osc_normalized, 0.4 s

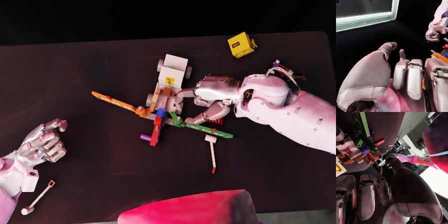R 392 -39 170, -33 69 -65, -90 -44 -1, 30, tips -52 -69 199, -48 -107 199, -28 -75 101, -8 -76 93, 11 -84 84. L 372 285 221, 0 -74 67, 53 -57 -62, 18, tips -46 81 193, -44 107 192, -28 79 97, -7 80 91, 12 87 82. Camera 240 24 946, 20 -2 -98, -11 -99 0

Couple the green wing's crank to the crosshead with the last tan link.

[0.000, -0.002, 0.060, 0.000, 0.000, 0.000, 0.33, 0.000, 0.000, 0.000, 0.000, 0.000, 0.000, 0.000, 0.000, 0.000, 0.000, 0.000, 0.000, 0.000, 0.000, 0.000, -0.030, 0.067, -0.050, 0.205, -0.019, -0.030, 0.58, 0.000, 0.000, 0.000, 0.000, 0.000, 0.000, 0.000, 0.000, 0.000, 0.000, 0.000, 0.000, 0.000, 0.000, 0.000]
